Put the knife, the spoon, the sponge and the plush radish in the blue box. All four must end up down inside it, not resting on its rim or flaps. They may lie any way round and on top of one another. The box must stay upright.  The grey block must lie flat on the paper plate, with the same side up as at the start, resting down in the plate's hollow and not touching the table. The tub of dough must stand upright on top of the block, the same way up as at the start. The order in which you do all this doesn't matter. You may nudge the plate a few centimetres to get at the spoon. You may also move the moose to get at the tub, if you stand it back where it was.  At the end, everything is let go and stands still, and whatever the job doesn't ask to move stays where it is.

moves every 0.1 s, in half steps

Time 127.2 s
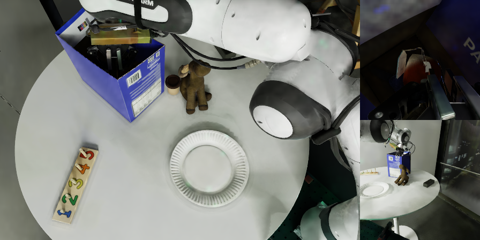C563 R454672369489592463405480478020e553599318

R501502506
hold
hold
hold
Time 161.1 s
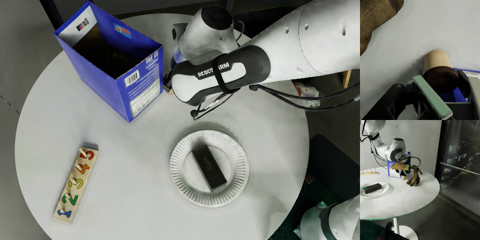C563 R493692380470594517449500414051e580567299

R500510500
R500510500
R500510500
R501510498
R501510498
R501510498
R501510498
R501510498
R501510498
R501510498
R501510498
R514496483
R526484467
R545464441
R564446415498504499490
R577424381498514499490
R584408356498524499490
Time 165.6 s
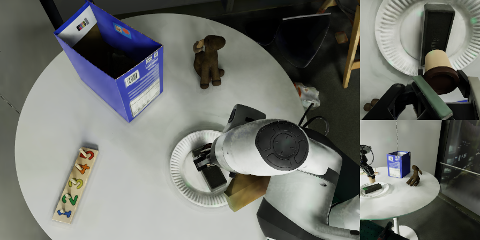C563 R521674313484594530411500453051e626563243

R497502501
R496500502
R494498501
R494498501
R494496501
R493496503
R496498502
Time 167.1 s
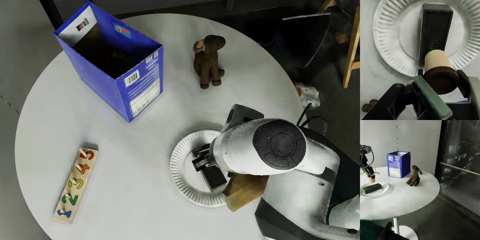C563 R520675313483594530412499453051e624563244

R503542499
R506550499
R506546499
R506540499
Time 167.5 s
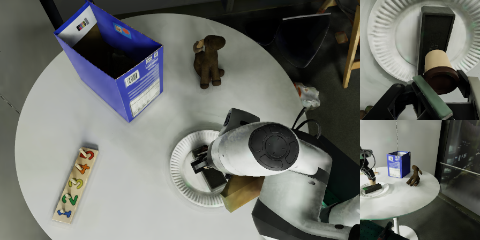C563 R519680313483594529412499453051e620561246

R506526499
R508516498
R508510498
R508506498
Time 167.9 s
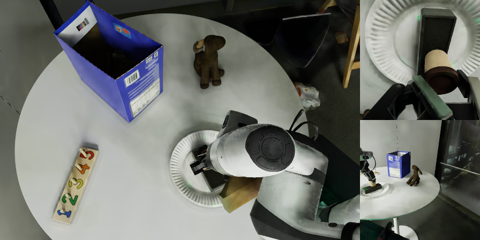C563 R519682313483594528412499452051e618560248

R508504498
R510504499
R509504501
R508502503
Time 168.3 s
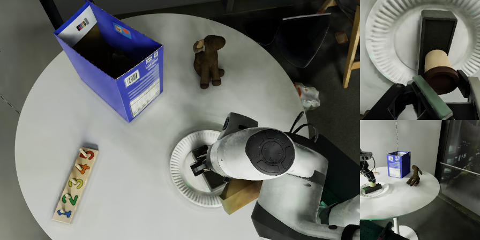C563 R520683312484594529412499453051e618560247

R506498502
R504498501
R504498501
R503498502
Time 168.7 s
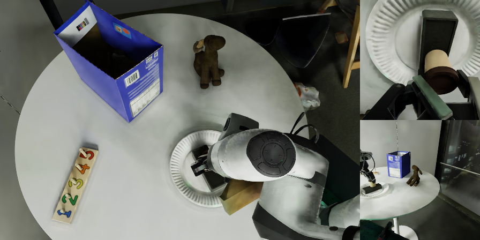C563 R520683312484594530412499453051e618560247

hold
hold
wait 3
R498502499
R498504499
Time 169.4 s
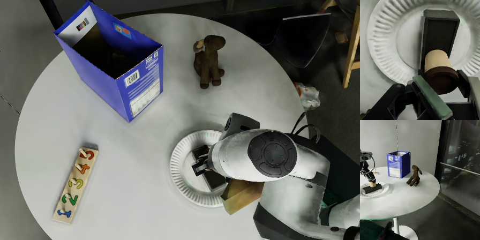C563 R520683313484594530412500453051e618561246

R498504499500500500522
R498504499498500499522
R498504499498500499522
R498504499498500499516
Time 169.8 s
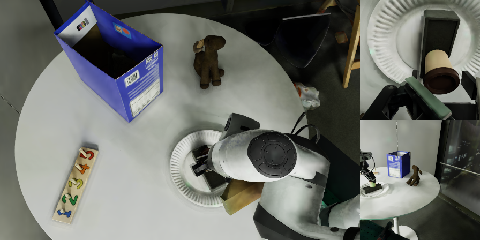C563 R520683313484594530412500453070e618561246

R498504499498500499507
R498504499
R498504499
R498504499
R498504499
R498504499
hold
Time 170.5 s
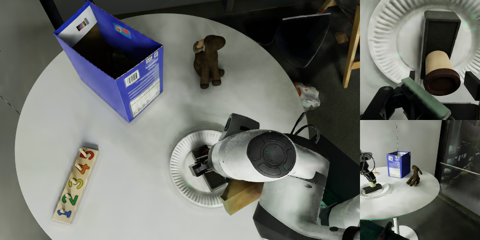C563 R521684312484594530412500453073e618560247

hold
R496498499
R496498499
R497498501
R497498501
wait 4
R502474497
R504448493
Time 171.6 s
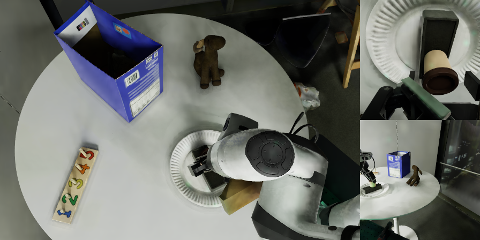C563 R520683313484594530412500453073e618561247

R511410512498502499500
R518378531496502499500
R524382580489502498500
R526400617483504496500
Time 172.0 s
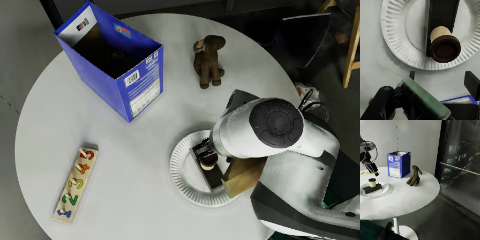C563 R521670318486595529410501456073e624562244

R525424645478504493500
R520440663477504492500
R513450671474504488500
R506456671474504488500
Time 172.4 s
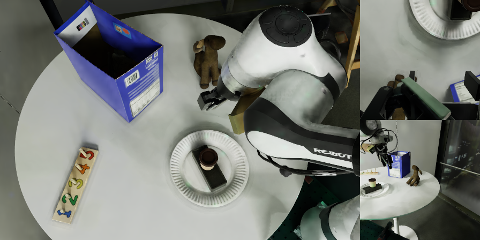C563 R527657345490597521408499461073e618559253

R500456672473504487500
R498456673474504488500
R498456665474502488500
R495456659476502489500
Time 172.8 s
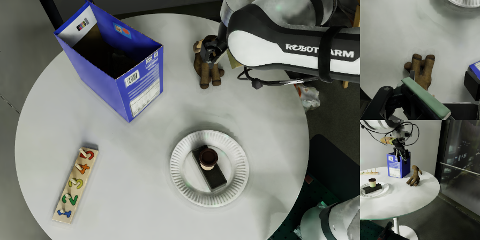C563 R530650370495599511406499466073e606556271

R492462638478500490500
R489464619481500492500
R486472591484498495500
R484476568486496496500
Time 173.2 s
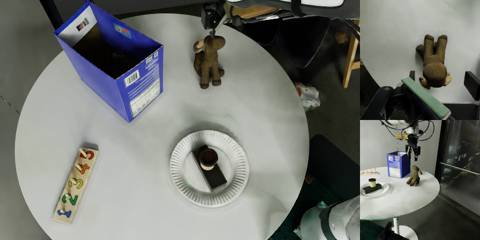C563 R531645387499600504405501469073e598558286

R482482538489496498500
R483488515493494500500
R484490499494494501500
R487492491494494501500
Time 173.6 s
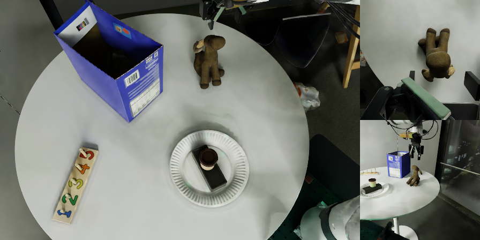C563 R531644394501600502405501470073e594560292

R489492488494494501500
R489492488496494502500
R488494490496494502500
R488496490
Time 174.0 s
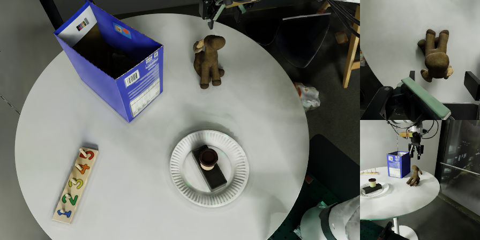C563 R530643393501600501405501468073e594560292

R491498492
R495500497
hold
hold
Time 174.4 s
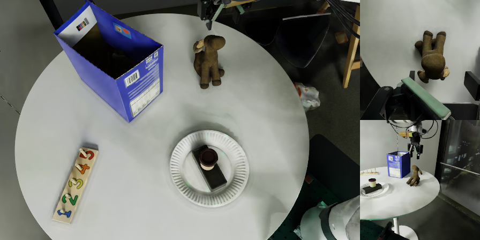C563 R529643392500600499406500467073e594560292

hold
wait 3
R500520500
R500540500
R500562500
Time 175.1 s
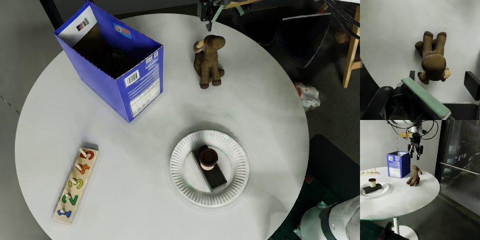C563 R529645392501600498406500467073e593561293

R499580502
R500582500
R501578498
R502566497
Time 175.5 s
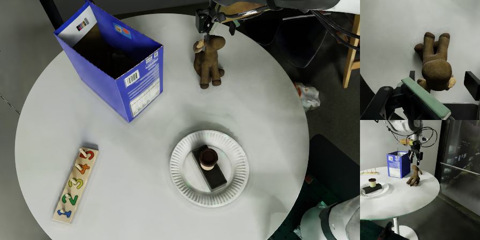C563 R529656393501600498406500467073e592562296

R502556497
R502538497
R502526497
R502514497505498503489
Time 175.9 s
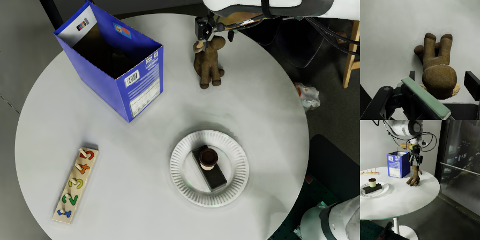C563 R529662393501600498406500467072e591562297

R502508497505498503489
R503502495505500503482
R505498496503500502490
R505494496503500502477
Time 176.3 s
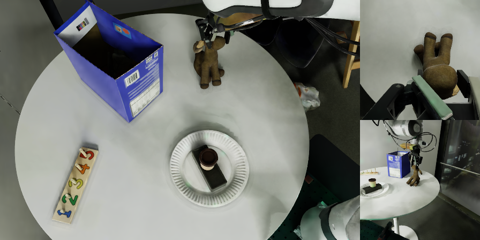C563 R529662393501600498406500466052e591562297

R503490495503500502486
R503490495503500502460
R504492493503500502460
R503496492503500502460
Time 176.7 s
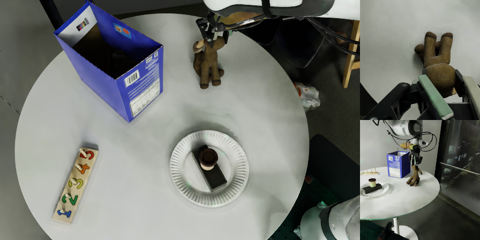C563 R529661393501600498406500466040e591562297

R503496492503500502460
R503496492503500502460
R503496492
R503496492
R504496493
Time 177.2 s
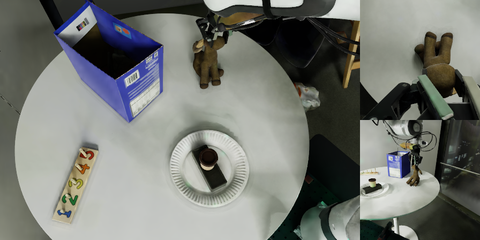C563 R529661393501600499406500466040e591562296

R504498493
R503498495
hold
hold
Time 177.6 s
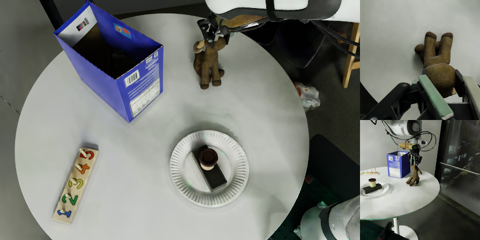C563 R529661392500600500406500466040e592561295

hold
hold
hold
hold
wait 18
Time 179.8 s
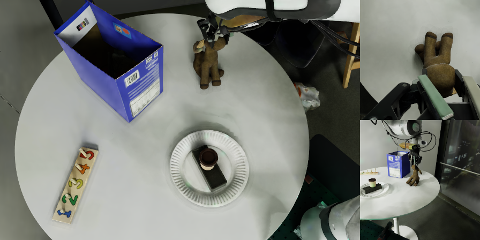C563 R529661392500600500406500466040e592561295

hold
R501480498
R499460497
R488456471
R480460442
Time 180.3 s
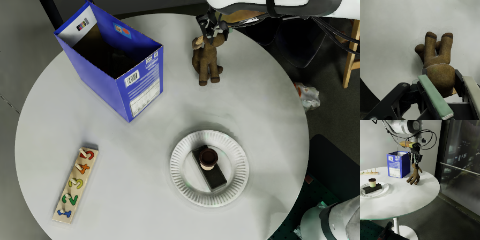C563 R528658393499600500406499466040e592561294

R472470415
R467480397
R470488388
R475494384
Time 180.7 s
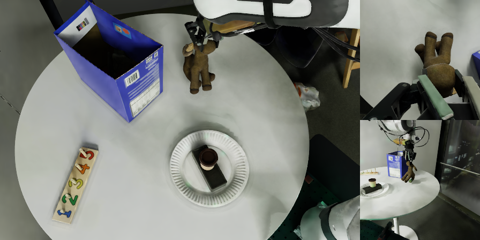C563 R520655382499600500406499466040e593560290

R483502391
R488508401
R499520428
R509530453
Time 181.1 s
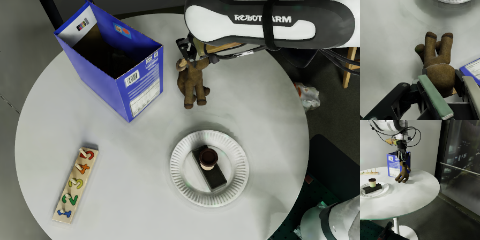C563 R516656370500600499406500466040e594559286

R513534473
R515534481
R513524484
R511514486
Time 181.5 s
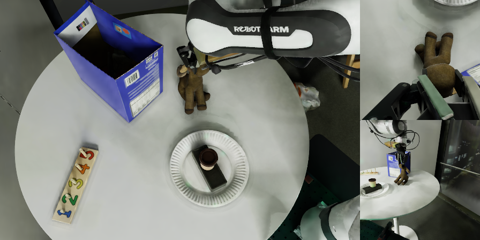C563 R516661369500600499406500466040e594559285

R510506488
R509504489
R509502489503500499522
R509502489503500499522
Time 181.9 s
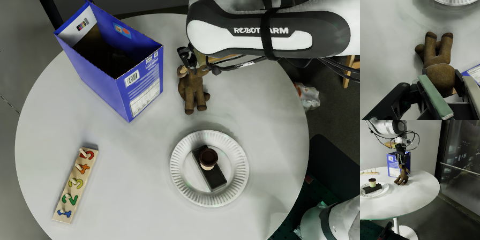C563 R516661369500600499406500466043e594559285

R509502489503500499522
R509500489501500498515
R508498491501500498507
R503498495
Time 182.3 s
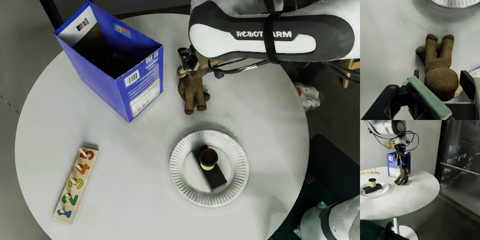C563 R517661368500600499406500466062e595558284

hold
hold
hold
R502502504
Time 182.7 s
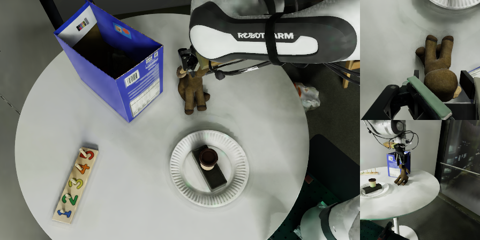C563 R517661367500600500406500466062e596558284

R501502503
hold
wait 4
R499474502
R499448502
